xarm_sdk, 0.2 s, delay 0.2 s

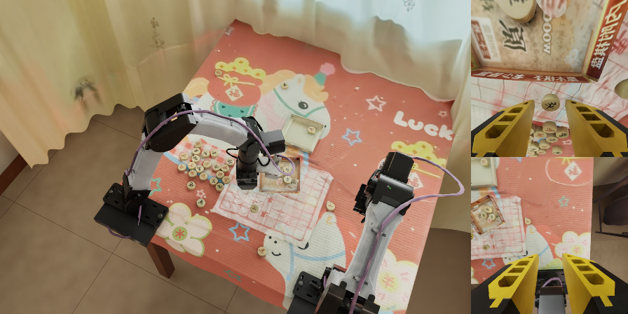R 190 -312 226, 33 -1 -94, -1 -100 0, 34. L 233 51 18, -1 1 -100, -89 -46 0, 44. Camera -367 -210 1223, 46 23 -85, 44 -90 0
right.set_servo_cartesian([189.5, -312.0, 226.3, 179.8, -19.2, -0.3])
right.set_gripper_position(304)
left.set_servo_cartesian([232.9, 51.4, 18.4, 179.8, 0.6, -62.9])
left.set_gripper_position(392)

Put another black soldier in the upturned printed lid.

right.set_servo_cartesian([189.5, -312.0, 226.3, 179.8, -19.1, -0.3])
right.set_gripper_position(308)
left.set_gripper_position(155)
